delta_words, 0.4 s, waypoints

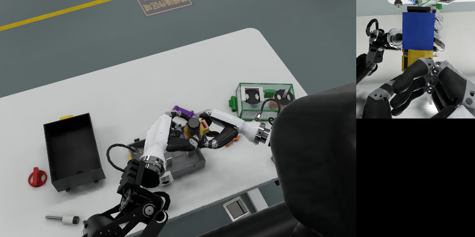R 41 768 463, -85 -25 -47, -44 -17 88, 40, tips -68 109 188, -75 172 205, -73 119 151, -92 124 140, -112 129 130. L 37 709 455, 89 12 43, -43 -5 90, 30, tips 49 113 185, 52 179 195, 53 126 143, 74 131 135, 94 134 126. Camera 968, 0 83 56, 100 0 0

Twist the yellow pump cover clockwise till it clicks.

R right 1 away 2 open 26t500495501i502509499 L up 1 tipaway 0 close 30t500500500
